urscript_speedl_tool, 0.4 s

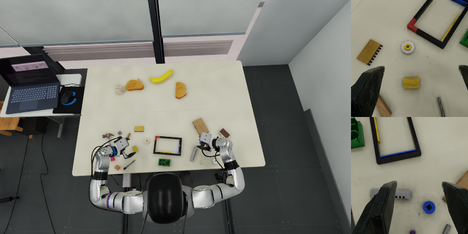R 133 967 210, -67 70 23, 32 -1 95, 51. L -246 963 184, 62 69 36, 50 0 -86, 82. Camera 1104, 0 94 35, 100 0 0

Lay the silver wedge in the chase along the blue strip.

speedl(in_tool([-0.018, -0.011, 0.021, 0.30, -0.20, -0.60]), a=5) # right
rq_move(116) # right
speedl(in_tool([0.000, 0.000, 0.000, 0.00, 0.00, 0.00]), a=5) # left
rq_move(0) # left
